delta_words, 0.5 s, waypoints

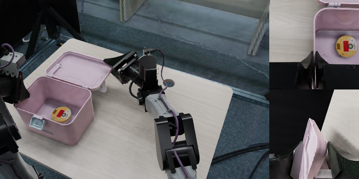R -93 654 744, -65 1 76, 22 96 18, 48. L -368 657 598, 33 59 74, 92 -4 -38, 3. Camera 771, 0 73 68, 100 0 0

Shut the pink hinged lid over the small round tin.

R left 4 up 42 near 7 tipaway 18 ccw 2 tipright 10 close 1 L right 2 down 1 near 1 tipnear 1 tipright 1 close 3
